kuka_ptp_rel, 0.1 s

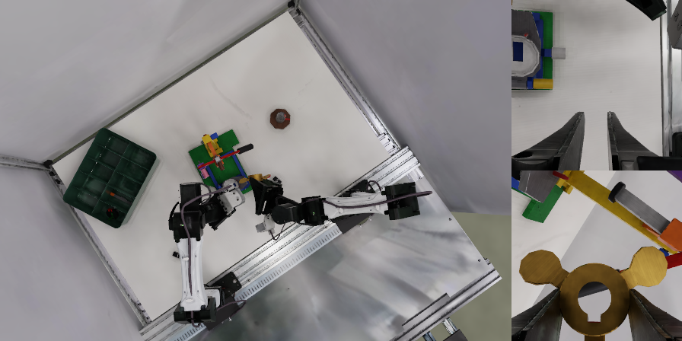R joints 64 71 38 -4 28 -91, 252 -52 177, 75 42 -51, 25 54 80, 48. L joints -30 97 100 -85 40 56, 221 78 244, -22 -62 -76, -97 6 23, 15. Camera 205 -15 1425, 6 -4 -100, -56 -83 0

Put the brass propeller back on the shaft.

R: PTP_REL {A1 -2.45, A2 -0.54, A3 0.63, A4 -1.42, A5 -1.83, A6 0.72}
R: GRIP(3.8)
L: GRIP(15.8)
